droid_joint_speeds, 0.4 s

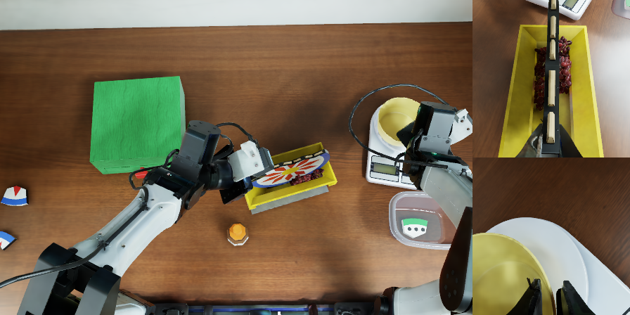R joints -11 95 46 -1 20 41, 391 -380 83, 55 -45 -70, -78 -58 -24, 8. L joints -26 86 45 -8 36 36, 287 1 128, 22 -76 -61, -96 -28 0, 9. Camera 28 40 906, 35 1 -94, -1 -100 -1

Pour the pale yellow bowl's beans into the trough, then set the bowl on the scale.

[0.00, 0.00, 0.00, 0.00, 0.00, -0.02, 1.00, -0.02, -0.02, 0.00, -0.02, -0.04, 0.00, 1.00]
